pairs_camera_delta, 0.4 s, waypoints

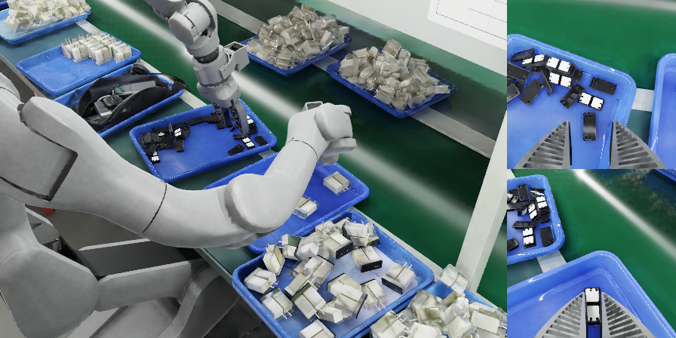R 122 -18 1400, -9 17 98, 99 -10 11, 16. L -45 -107 1428, 23 60 77, 74 40 -53, 49. Camera 910, -1 -77 -64

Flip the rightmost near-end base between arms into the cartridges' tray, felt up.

R: position x=+0 y=+2 z=+2 rotation rx=-0.1 ry=+0.1 rz=-0.2 grip=-5 | L: position x=+0 y=+15 z=+13 rotation rx=+0.5 ry=-0.3 rz=+0.4 grip=+1
